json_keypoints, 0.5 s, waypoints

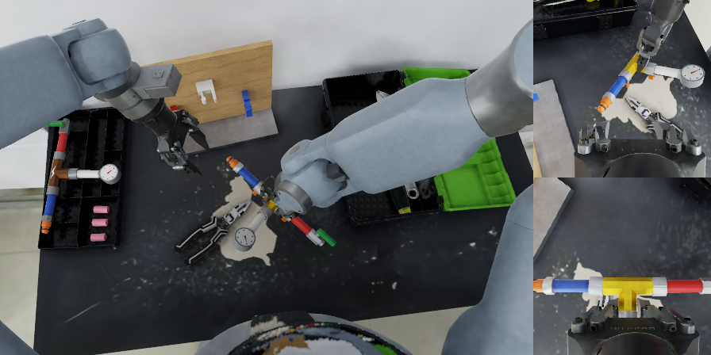R 349 -23 91, 13 20 -97, -72 -66 -23, 24. L 432 105 187, -23 -37 -90, -95 28 13, 61. Camera 111 15 940, 34 -4 -94, -12 -99 0
{"right": {"points": [333.5, -47.3, 207.1, 364.3, -8.4, 95.6, 332.7, -37.3, 85.5]}, "left": {"points": [460.4, 149.9, 295.1, 393.7, 116.9, 192.5, 471.1, 93.8, 182.0]}}

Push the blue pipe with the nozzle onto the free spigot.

{"right": {"points": [351.9, -34.6, 209.6, 372.8, -11.7, 93.2, 354.4, -18.9, 90.2]}, "left": {"points": [461.7, 149.3, 295.3, 394.4, 116.8, 192.8, 472.6, 93.1, 182.1]}}
